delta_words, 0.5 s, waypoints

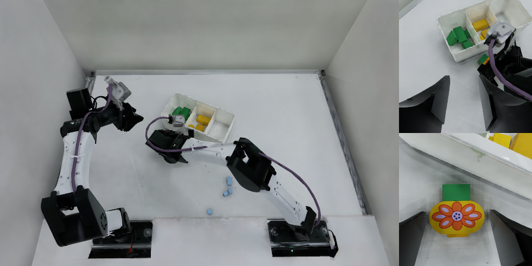R -88 944 511, 2 65 76, 100 -3 -1, 86. L -215 726 516, 70 36 62, 66 -2 -75, 41. Camera 969, 0 86 52, 100 0 0

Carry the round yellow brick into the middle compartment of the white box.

R left 1 up 4 away 1 tipaway 0 close 41 L right 0 open 14
